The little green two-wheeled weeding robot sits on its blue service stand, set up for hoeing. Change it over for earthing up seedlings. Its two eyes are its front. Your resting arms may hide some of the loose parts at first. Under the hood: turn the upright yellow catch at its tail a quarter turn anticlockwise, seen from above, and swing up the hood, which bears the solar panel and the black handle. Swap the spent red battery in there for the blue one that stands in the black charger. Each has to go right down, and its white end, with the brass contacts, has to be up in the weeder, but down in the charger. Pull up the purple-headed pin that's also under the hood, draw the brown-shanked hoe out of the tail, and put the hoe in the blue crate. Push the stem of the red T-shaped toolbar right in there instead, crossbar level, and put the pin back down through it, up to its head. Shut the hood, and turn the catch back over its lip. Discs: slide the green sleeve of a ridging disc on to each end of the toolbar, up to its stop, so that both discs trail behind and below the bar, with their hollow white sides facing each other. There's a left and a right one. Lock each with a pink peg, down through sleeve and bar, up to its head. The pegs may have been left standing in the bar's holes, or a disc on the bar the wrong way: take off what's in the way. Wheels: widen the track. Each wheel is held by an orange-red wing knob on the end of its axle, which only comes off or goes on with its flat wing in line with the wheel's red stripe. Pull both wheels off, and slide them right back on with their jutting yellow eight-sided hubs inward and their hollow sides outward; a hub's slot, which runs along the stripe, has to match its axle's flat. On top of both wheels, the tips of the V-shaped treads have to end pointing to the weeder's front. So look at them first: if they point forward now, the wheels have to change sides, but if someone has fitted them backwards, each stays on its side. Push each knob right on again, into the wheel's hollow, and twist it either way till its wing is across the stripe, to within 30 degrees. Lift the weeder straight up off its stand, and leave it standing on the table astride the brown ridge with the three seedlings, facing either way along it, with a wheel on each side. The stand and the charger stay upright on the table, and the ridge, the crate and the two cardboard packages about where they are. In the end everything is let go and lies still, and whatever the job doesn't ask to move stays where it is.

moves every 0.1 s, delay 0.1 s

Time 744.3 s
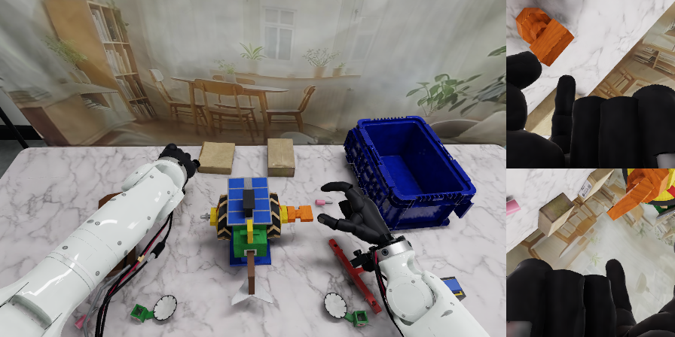C548 R541647352402505518482506402059e585617235 L451663383481598504496495600026e424607270

R499509503501495495500
R499507502501495494500
R500507502500494494500
R501507502500493494500
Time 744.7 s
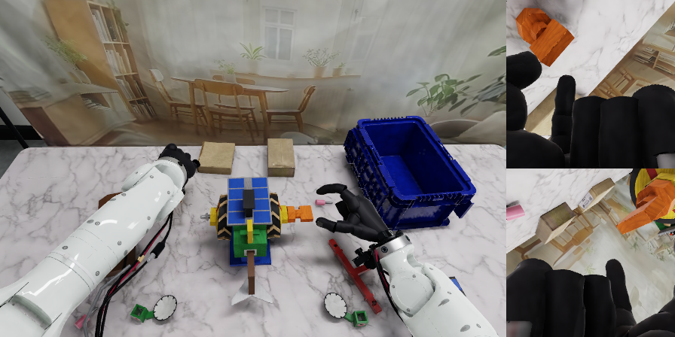C548 R541650353401512511490508401059e586616241 L451663383481598504496495600026e424607270

R501507502501494495500
R501504501500497497500
hold
hold
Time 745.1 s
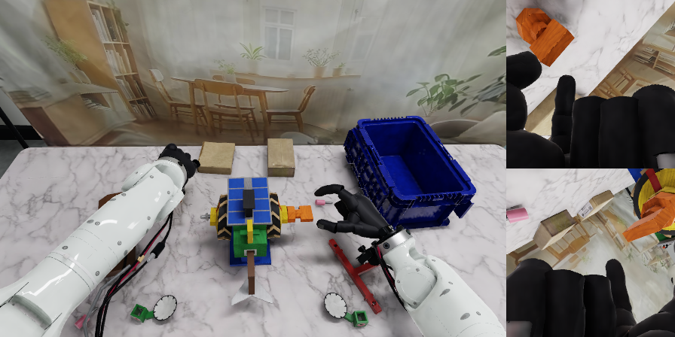C548 R541651353402517506496509400059e587615244 L451663383481598504496495600027e424607270

hold
hold
R491504501
R484507501501499500500
R483506500
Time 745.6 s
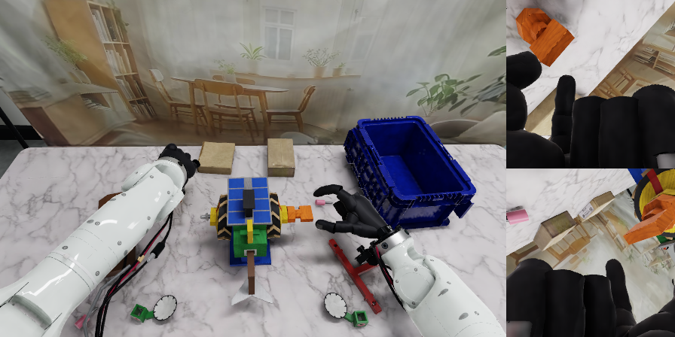C548 R538653353402517505497510401059e586615244 L451663383481598504496495600027e424607270

R488505501
R490504502
R490504502
R492503501
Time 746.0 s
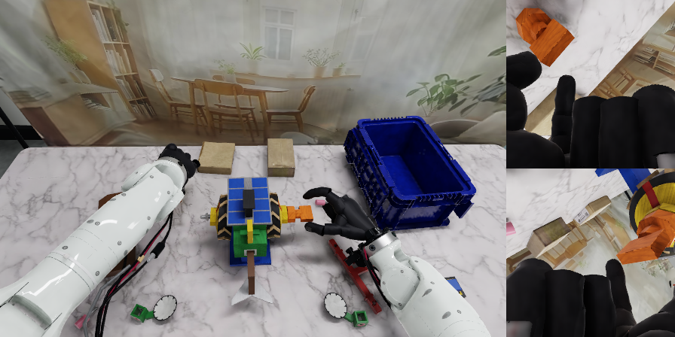C548 R534655353402517505497510401059e583616246 L451663383481598504496495600027e424607270

R495502501
R498500501500500500485
R499499501500500500485
R499499500500500500495
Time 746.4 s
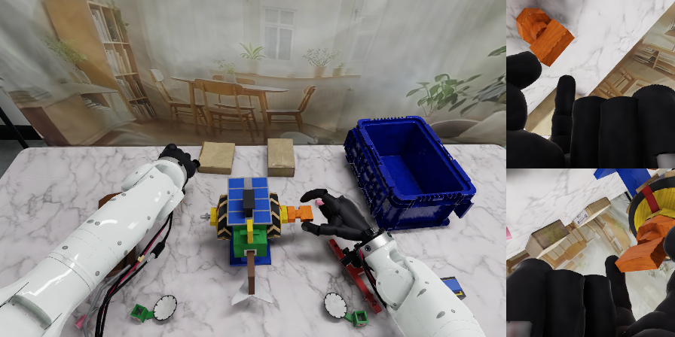C548 R533656354402517505497510401043e582617246 L451663383481598504496495600027e424607270

hold
hold
hold
R500500500500501500485
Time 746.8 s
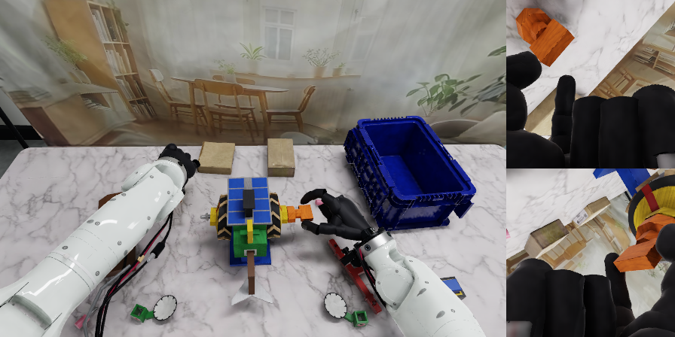C548 R533655354402517505497510401043e582617246 L451663383481598504496495600027e424607270

R500499500500500500485
R500499500500500500494
R500499500500500500494
R500499500492500499494
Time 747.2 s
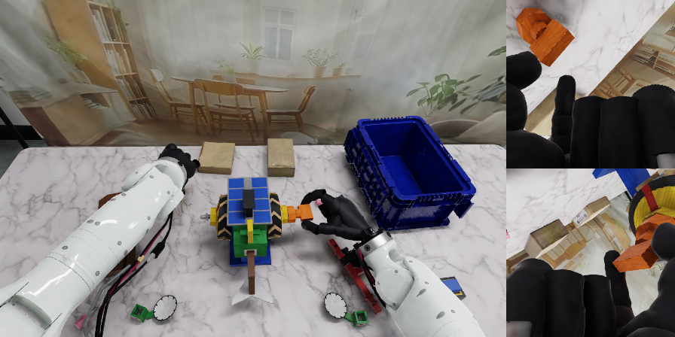C548 R532655354402517505497510401037e583616245 L451663383481598504496495600027e424607270

R500499499484500499504
R500498498482500499500
R500498498482500499500
R500499499481500499500e514493499
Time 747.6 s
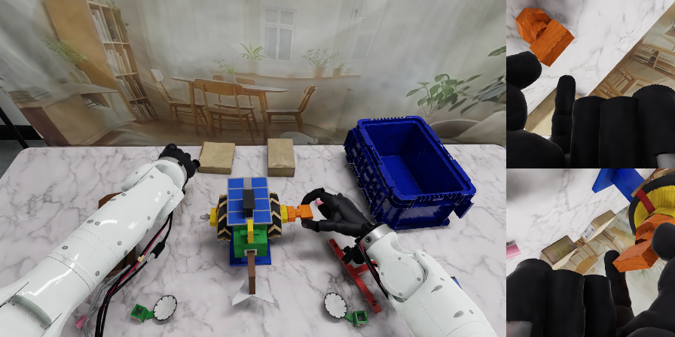C548 R532655353402519500496484401037e586615243 L451663383481598504496495600027e424607270

R500498499481500499500e513493502
R500498499482499498500
R500497500482499499500
R500497500481500499500
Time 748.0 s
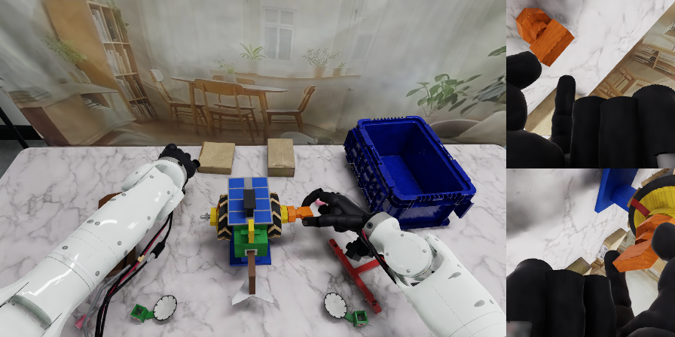C548 R533655353402519495496456410037e590613244 L451663383481598504496495600027e424607270

R500498500481500499500
R500497501482500499500
R500498501482500499500
R500498501482500499500
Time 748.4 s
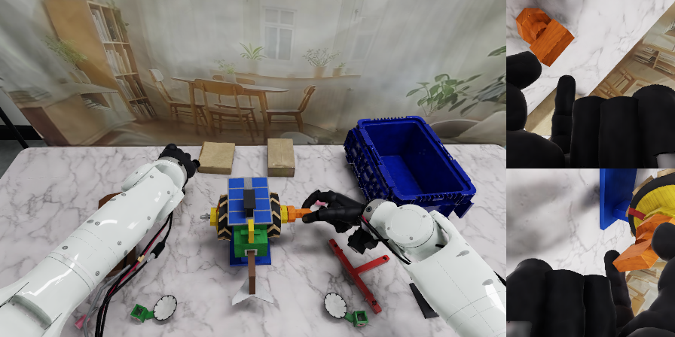C548 R532655352402518489495433426037e591611250 L451663383481598504496495600027e424607270

R500498501481500499500
R500498501481500499500
R500498502481500499500
R501499502481500499500
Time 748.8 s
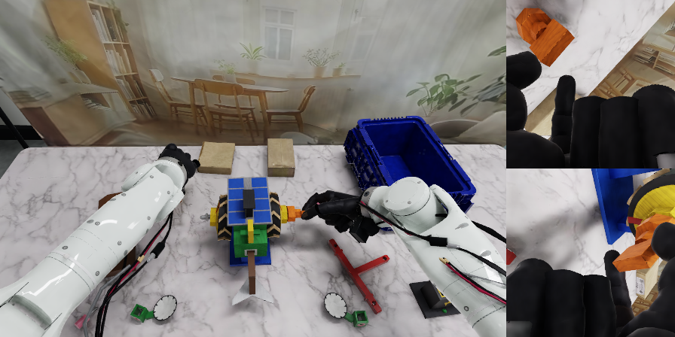C548 R532655352403516484495415448037e590607258 L451663383481598504496495600027e424607270

R501499502481500499500
R501499502481500498500
R501498502481500498500
R501499502481500499500
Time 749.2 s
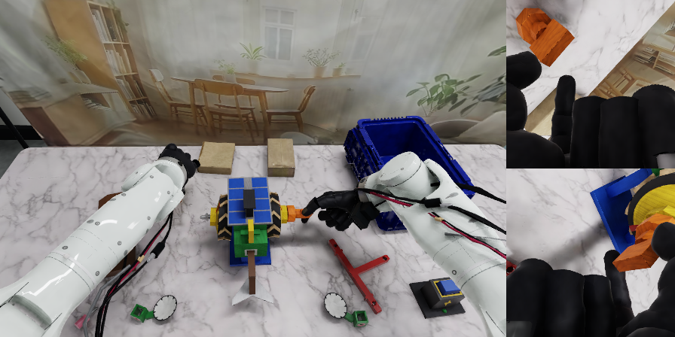C548 R532654351403512480493404474037e587602269 L451663383481598504496495600027e424607270

R501499503481500499500
R501499503489500499500
R501500503497501499500
hold
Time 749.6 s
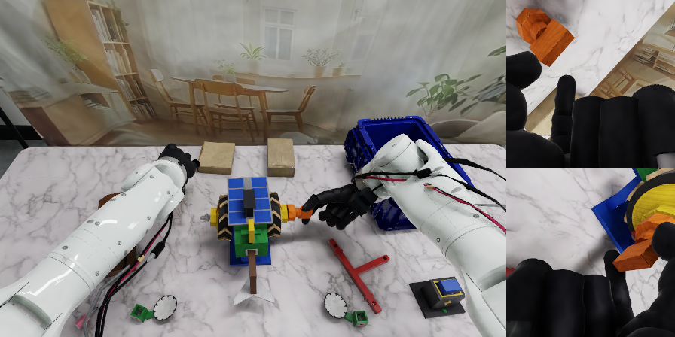C548 R533654352403509478493401490037e583597277 L451663383481598504496495600027e424607270

hold
hold
R500500500497500499500
R500500500494500499500
R508500501496500499500
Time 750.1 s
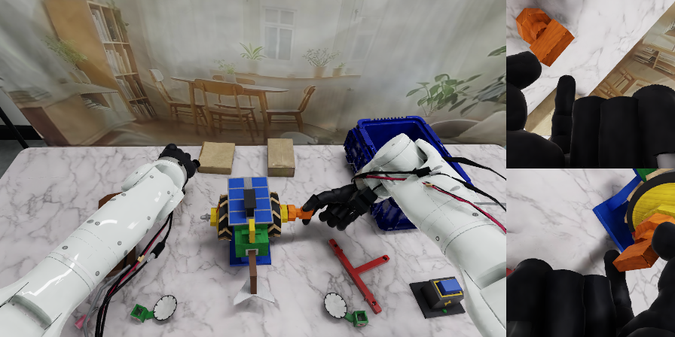C548 R533654352403509478492400494037e582596278 L451663383481598504496495600027e424607270

R515500501
R517500501
R510499501
R508499501
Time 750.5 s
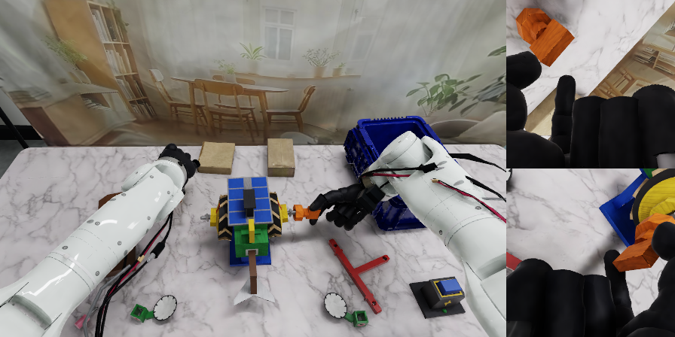C548 R538654352403510478491400495037e582594279 L451663383481598504496495600027e424607270

R509499501
R510500501
R508499501
R508499500
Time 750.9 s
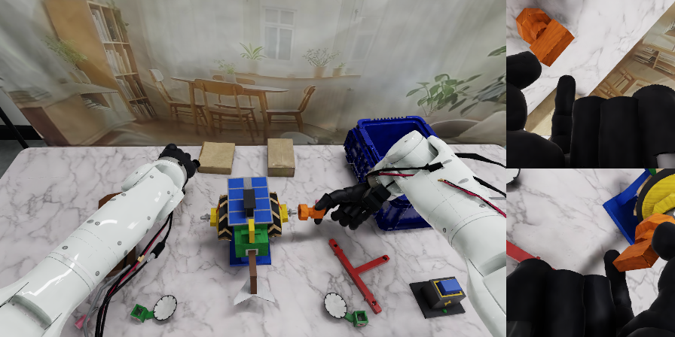C548 R541654353403509478491400495037e583593280 L451663383481598504496495600027e424607270

R508499500
R507500500
R504499501
R502499500
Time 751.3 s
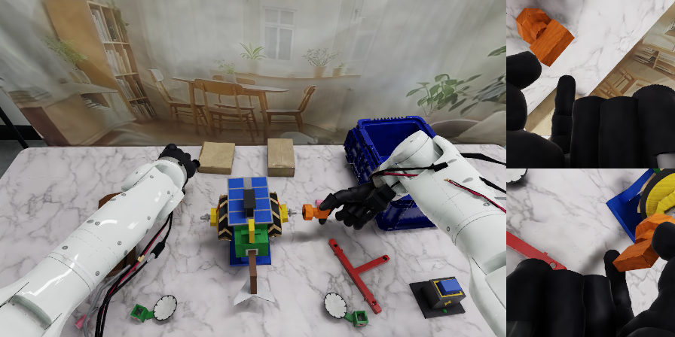C548 R543654353403510478491400495037e584593279 L451663383481598504496495600027e424607270

hold
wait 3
R506499486503498494500
R512499473506497488500
R509500475506497490500
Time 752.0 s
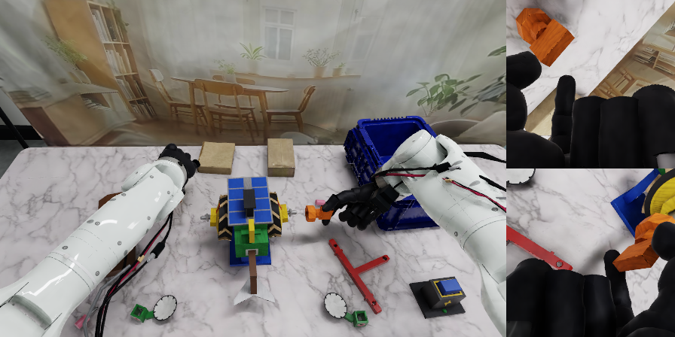C548 R547654348404519478482402491037e589594274 L451663383481598504496495600027e424607270

R505499474506497490500
R510498470507497487500
R509498475505497490500
R507498475505497490500
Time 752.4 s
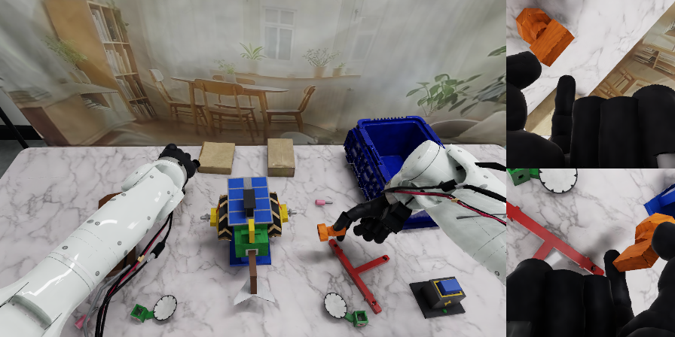C548 R551654338409535476468407483037e601595262 L451663383481598504496495600027e424607270

R511499471507497486500
R509499476505497490500
R507499475505497490500
R513499471508497486500
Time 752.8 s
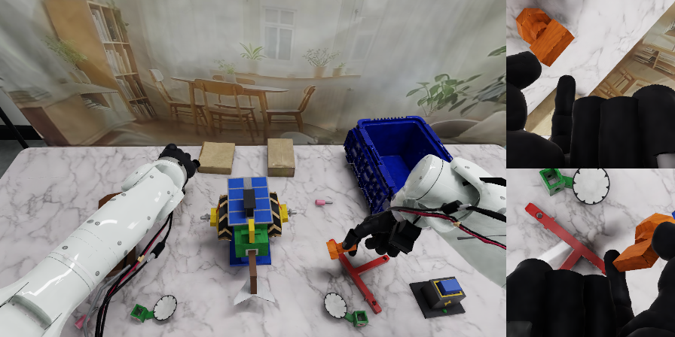C548 R555653328418552477454415474037e609593253 L451663383481598504496495600027e424607270

R508499478505497491500
R506500479505496491500
R513500475508496486500
R514501468508495484500
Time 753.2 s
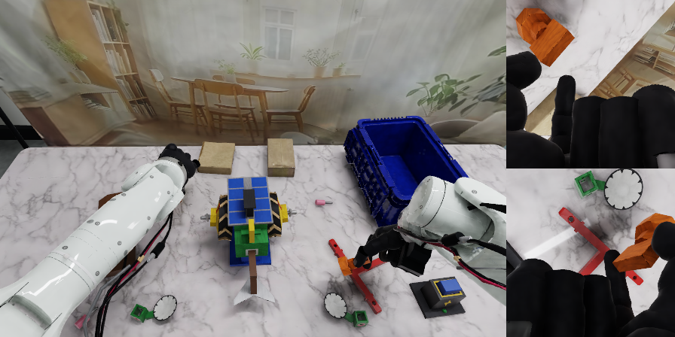C548 R561653319429568480441428464037e614590244 L451663383481598504496495600027e424607270

R512502468507494484500
R510502469507495486500
R511502471508495486500
R512503472508494486500
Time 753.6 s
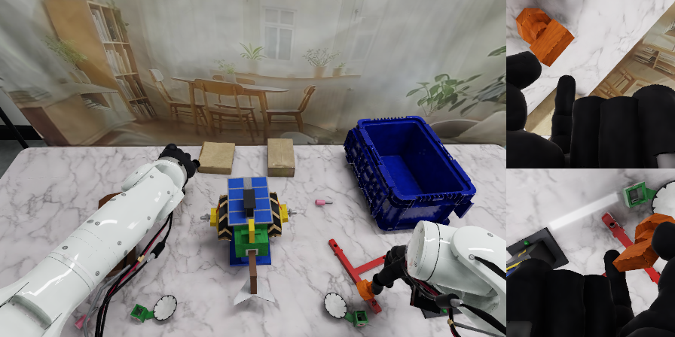C548 R568654308450586485429450450037e614593231 L451663383481598504496495600027e424607270

R511504472507494486500
R513505474507494485500e497501469
R512506475506493485500
R512507477505492486500
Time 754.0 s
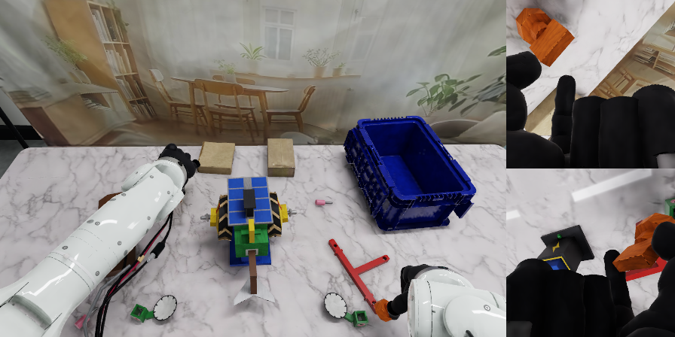C548 R574655299472596493425474439037e614592218 L451663383481598504496495600027e424607270

R512506479505492486500e498495475
R512507481505492485500e495498475
R511509483504492486500
R511510489502490487500
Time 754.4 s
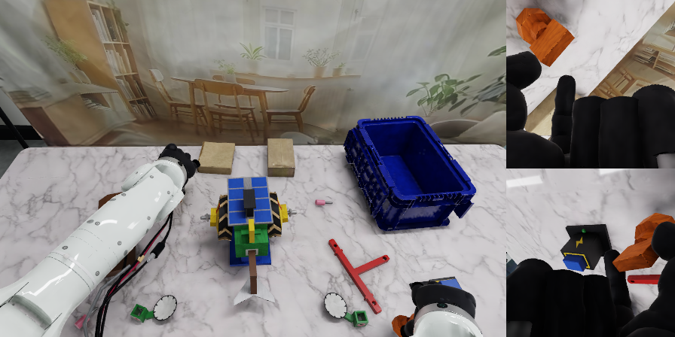C548 R580657293494600500430496429037e614591210 L451663383481598504496495600027e424607270

R512510494502488486500e494500483
R512510500501487486500e490505482
R512513500499489487500
R511513503500491489500
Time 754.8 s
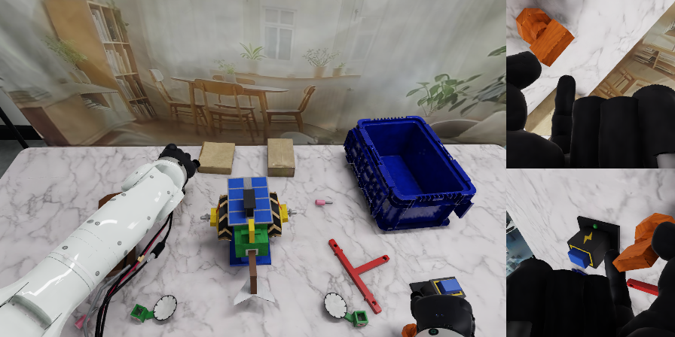C548 R584660293514599503445510417037e612591205 L451663383481598504496495600027e424607270

R507515502500493493500e489509489
R505512502500495495500e486511485
R504510499
R502508500
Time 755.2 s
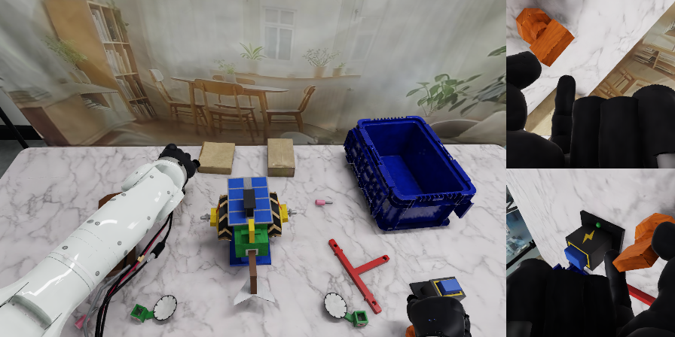C548 R586665293521598504452514413037e609593202 L451663383481598504496495600027e424607270

R501508500
R500508501e486510489
R500508501e484511487
R502507499
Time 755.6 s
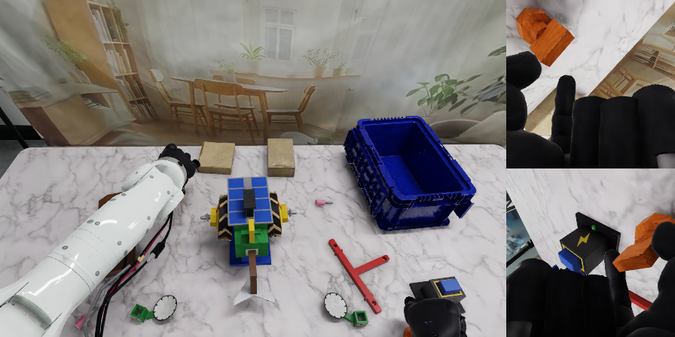C548 R586668294521598504452514413037e606595200 L451663383481598504496495600027e424607270

R502504500
hold
hold
hold
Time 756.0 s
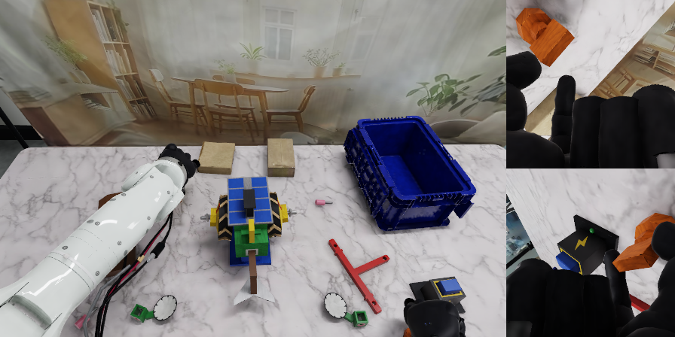C548 R586669294521598505452515413037e604597199 L451663383481598504496495600027e423607269

R501501500500500500526 L500491498505500495511
R501501500500500500526 L499483495510501489511
R501501499500501500512 L497482492511500487515
Re493504493 L496483490509500487511
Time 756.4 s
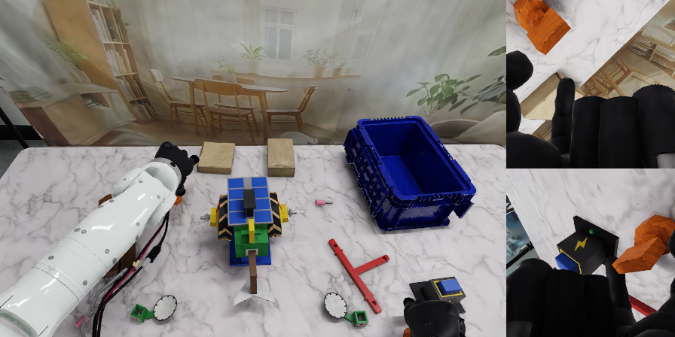C548 R586670294521598504452514413054e604597198 L450657382493599515495485599041e420609264

Re492504492 L499486490507500486514
L499489490506499485510
R494486502 L501493488503498485505
R488473503 L501495487501498485500
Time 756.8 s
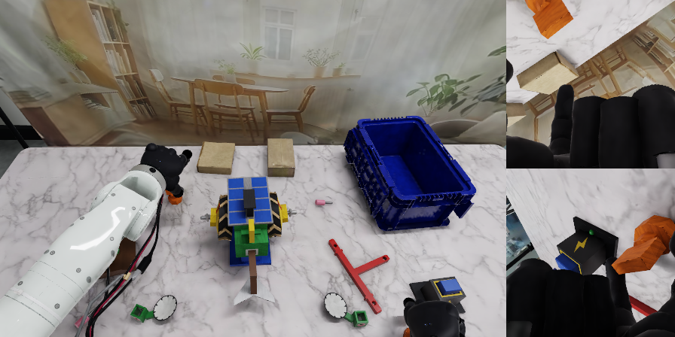C548 R586668293522597504451514414054e603597197 L451653378513597522490479597054e415612255

R481476509501499507500 L502495487501498484500
R479486513502499513500 L502497486500498484500
R479491518504500516500e494506499 L503499485499498484500
R479494520504500518500e491508499 L503499486498498484500
